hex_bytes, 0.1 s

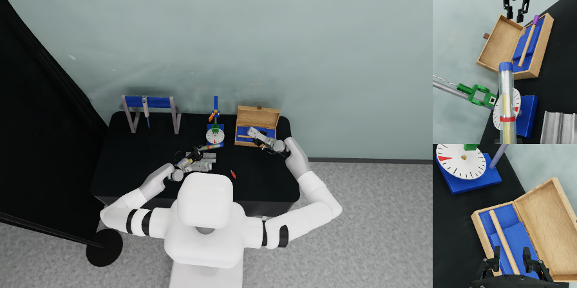R 238 1167 716, -38 64 67, 50 -48 73, 34. L -69 1207 653, 54 32 78, 32 78 -54, 24. Camera 1333, 1 87 49, 100 -1 0

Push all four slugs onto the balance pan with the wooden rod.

6BE85279C82A77670281481E87781A7CA81B780ED8
